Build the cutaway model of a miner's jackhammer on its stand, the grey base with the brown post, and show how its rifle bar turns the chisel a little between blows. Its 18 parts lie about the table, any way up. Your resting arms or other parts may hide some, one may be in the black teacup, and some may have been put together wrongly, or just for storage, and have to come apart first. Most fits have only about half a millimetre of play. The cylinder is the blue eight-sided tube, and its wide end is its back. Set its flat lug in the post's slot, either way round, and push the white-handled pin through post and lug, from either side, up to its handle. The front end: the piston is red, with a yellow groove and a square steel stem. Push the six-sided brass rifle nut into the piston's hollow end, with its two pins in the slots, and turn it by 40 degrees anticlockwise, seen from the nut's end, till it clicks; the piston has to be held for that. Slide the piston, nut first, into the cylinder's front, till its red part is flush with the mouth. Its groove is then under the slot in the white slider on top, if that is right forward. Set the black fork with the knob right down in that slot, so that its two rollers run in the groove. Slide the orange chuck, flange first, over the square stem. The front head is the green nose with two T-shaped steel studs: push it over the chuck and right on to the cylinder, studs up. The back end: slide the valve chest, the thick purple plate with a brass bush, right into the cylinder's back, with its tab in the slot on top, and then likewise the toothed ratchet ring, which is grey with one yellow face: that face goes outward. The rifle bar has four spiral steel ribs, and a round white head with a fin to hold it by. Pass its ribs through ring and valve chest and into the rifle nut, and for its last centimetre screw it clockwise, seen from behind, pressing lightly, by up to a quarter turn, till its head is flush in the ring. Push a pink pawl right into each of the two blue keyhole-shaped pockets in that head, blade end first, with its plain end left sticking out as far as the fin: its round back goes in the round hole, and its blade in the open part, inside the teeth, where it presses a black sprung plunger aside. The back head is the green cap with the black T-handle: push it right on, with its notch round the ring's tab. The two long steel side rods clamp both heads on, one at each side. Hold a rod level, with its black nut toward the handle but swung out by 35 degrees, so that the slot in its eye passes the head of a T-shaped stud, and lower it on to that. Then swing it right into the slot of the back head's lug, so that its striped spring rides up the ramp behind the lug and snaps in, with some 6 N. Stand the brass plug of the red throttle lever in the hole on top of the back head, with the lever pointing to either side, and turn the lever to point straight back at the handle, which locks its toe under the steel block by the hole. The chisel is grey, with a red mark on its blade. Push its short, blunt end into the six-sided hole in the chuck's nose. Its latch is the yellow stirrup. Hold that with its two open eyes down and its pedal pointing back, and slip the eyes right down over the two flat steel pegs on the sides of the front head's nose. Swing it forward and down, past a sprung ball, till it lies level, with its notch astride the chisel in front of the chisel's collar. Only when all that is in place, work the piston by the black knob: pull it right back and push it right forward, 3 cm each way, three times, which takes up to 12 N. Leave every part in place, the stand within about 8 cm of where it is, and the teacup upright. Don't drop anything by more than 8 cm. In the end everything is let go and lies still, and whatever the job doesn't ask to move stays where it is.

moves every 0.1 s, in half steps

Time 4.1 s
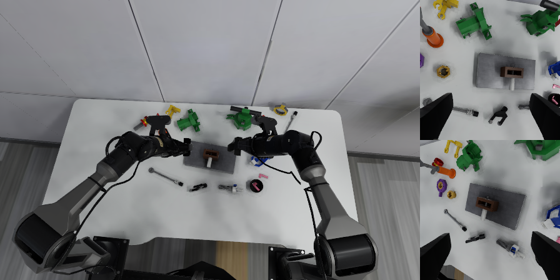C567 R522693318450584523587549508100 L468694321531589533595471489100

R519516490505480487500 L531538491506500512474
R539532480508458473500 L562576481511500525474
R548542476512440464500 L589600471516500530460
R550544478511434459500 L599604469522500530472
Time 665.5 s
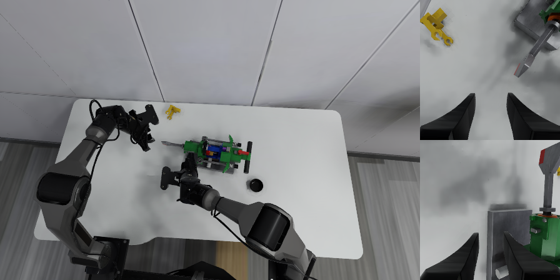C567 R475726310488585551512451586029 L438716341526595515547501412042

L519472572517430489505
L527470590520432486500
L539480617522432482500
L550498632521434480500
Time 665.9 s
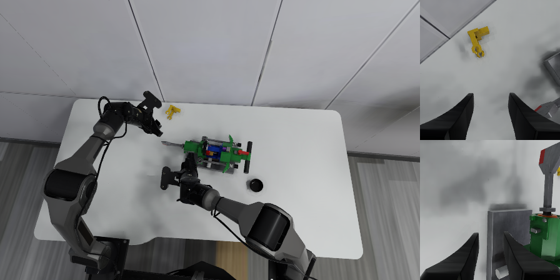C567 R475726310488585551512451586029 L443714355522592532577504436045

L557520638519442480500
L561532639517450477500
L543522594514470485500
L522506550510484492500
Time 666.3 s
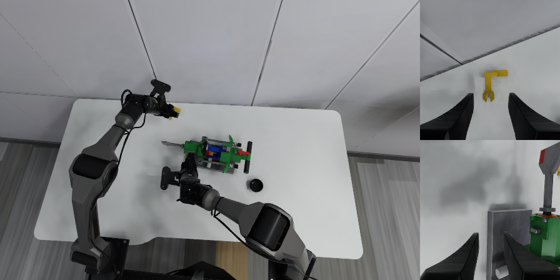C567 R475726310488585551512451586029 L451721372520589542591499458045

L508490520507496497500
L505482515509500498500
L505484513509500498500
L504488511506500499500
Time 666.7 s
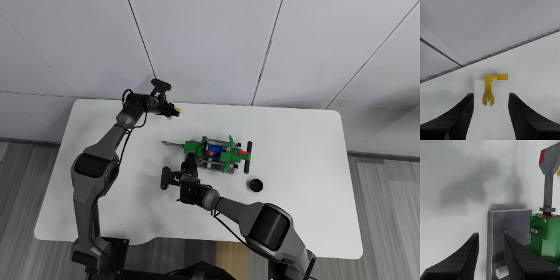C567 R475726310488585551512451586029 L451720373520588543591499459045

L504488511506500499500
L504488511506500499500
L504490509506500499500
L504490509
L504490509
L505490507
L505490507
L504490509
L504490509
L504490509
L505490507
L505490507
L505492507
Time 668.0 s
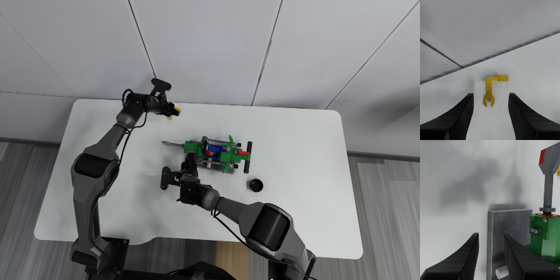C567 R475726310488585551512451586029 L451720374520588543591499459045

L505492507
L505492507
L505492507
L505492507
L503492507
L503492507
L503492505
L503492505
L503492505
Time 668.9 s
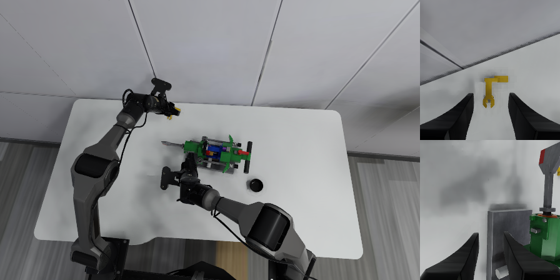C567 R475726310488585551512451586029 L451720374520588544591499459045

L506510512504500499489
L510524521504500499489
L508522518504500499493
L508524518
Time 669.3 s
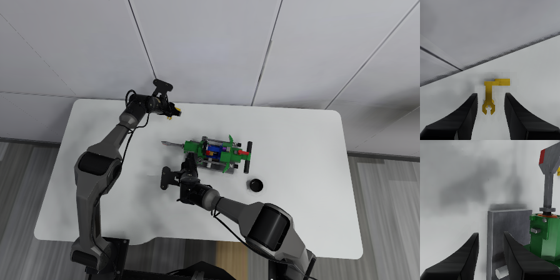C567 R475726310488585551512451586029 L452723375520587544591499459035

L508520520
L510520521
L507512516
L507508514
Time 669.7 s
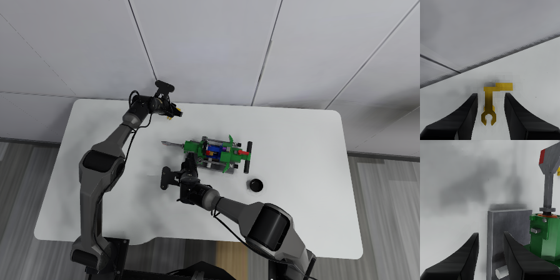C567 R475726310488585551512451586029 L453728377520587544591500459035

L507506514
L507506516
L507508514
L507508514
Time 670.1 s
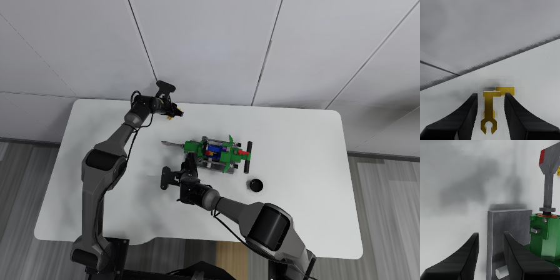C567 R475726310488585551512451586029 L453730379520587544591500459035

L507508514
L506502512
L504498509
L505494507
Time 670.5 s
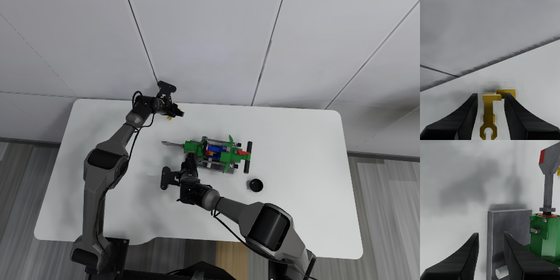C567 R475726310488585551512451586029 L454732380520587544591500459035

L505492507
L503494505
L501496504
L501496504
L502496502
L502496502
L502496502
L502496502
L502496502
L502498502
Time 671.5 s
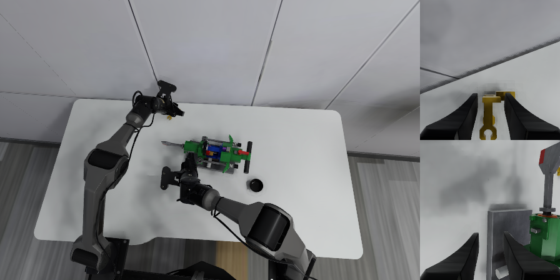C567 R475726310488585551512451586029 L454731380521587545591500459035

L502498502
L502498502502500498465
L500498500500500498465
L500498500500500498479
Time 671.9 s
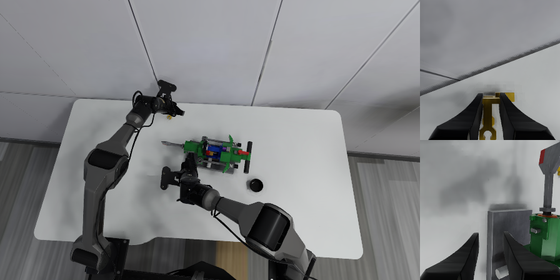C567 R475726310488585551512451586029 L454731381521586546591500459021

L500500498500500500479
L498500498500500500479
hold
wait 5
L500470490502506500490
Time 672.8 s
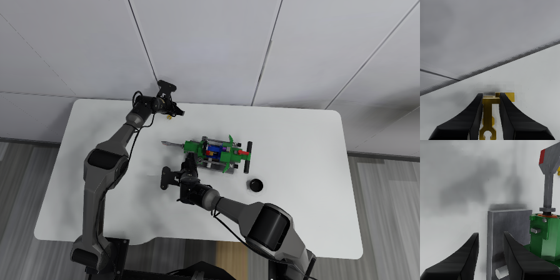C567 R475726310488585551512451586029 L454731381521586546591500459021

L500438484504510501490
L481432457515524507490
L466438433524534514490
L426460420533532528490
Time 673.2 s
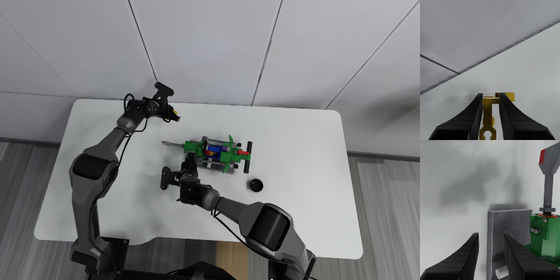C567 R475726310488585551512451586029 L451722371523584549584508446021

L392474424540524540490
L382474434543520545490
L384470441545522547490
L419472443543530536490
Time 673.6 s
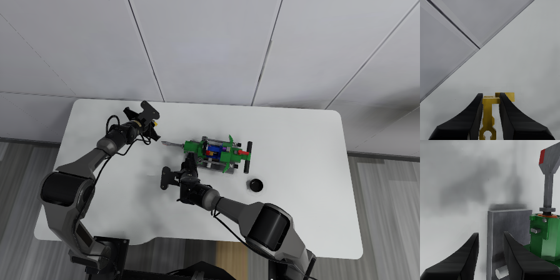C567 R475726310488585551512451586029 L433720358512576563570539440021

L448476441537534527490
L478482462524528514490
L499494440515538505490
L511506412512548503490
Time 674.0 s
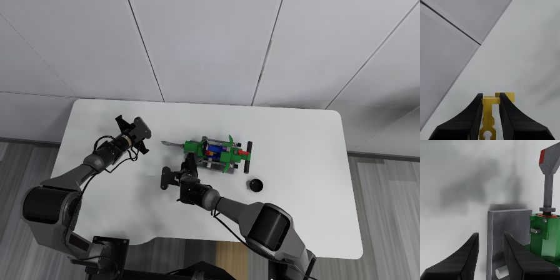C567 R475726310488585551512451586029 L428718348519569570554553434021

L515522378510558502490
L515534360507562504490
L506532366515558507490
L497526374524554512490
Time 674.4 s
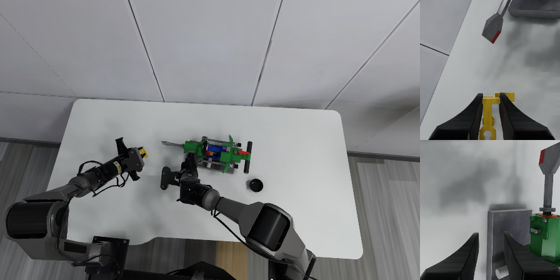C567 R475726310488585551512451586029 L430724324539567563529556423021

L493532414524538510490
L494540452523522509490
L496530483514510503490
L492516498506500501490
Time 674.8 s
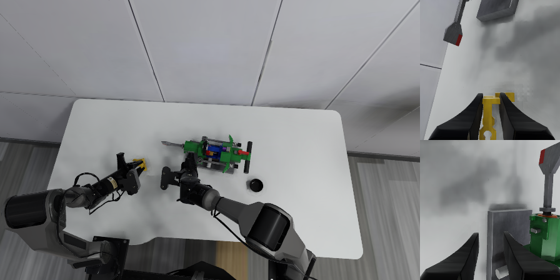C567 R475726310488585551512451586029 L430729315547562564515565426021

L493506505
L495506503
L496506501
L496506501
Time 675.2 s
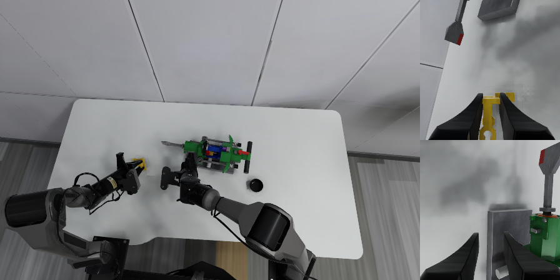C567 R475726310488585551512451586029 L429729316546561565515566427021

L498506502
L498506502
L498506502
L496506501
L498506502
L498504502
L498504502
L498504502
L498504502
L498504502
L498504502
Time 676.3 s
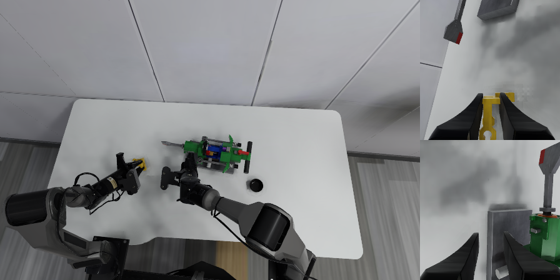C567 R475726310488585551512451586029 L429729315546561564516566426021

hold
hold
hold
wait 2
L500504500
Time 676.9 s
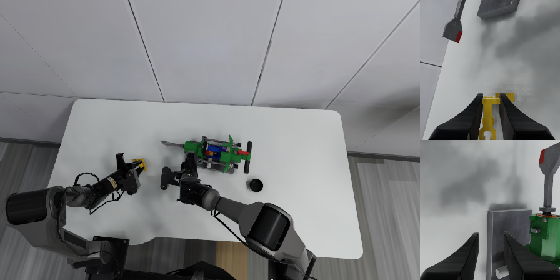C567 R475726310488585551512451586029 L429730316546561564516566426021

L500510500502500498490
L500512502
L500512500
L500510498
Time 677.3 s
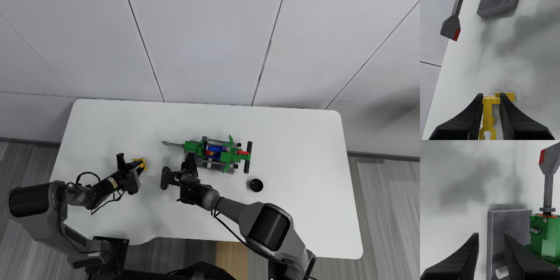C567 R475726310488585551512451586029 L429731316546560565517566427021

L500510498
L501510496
L501514494
L499516494
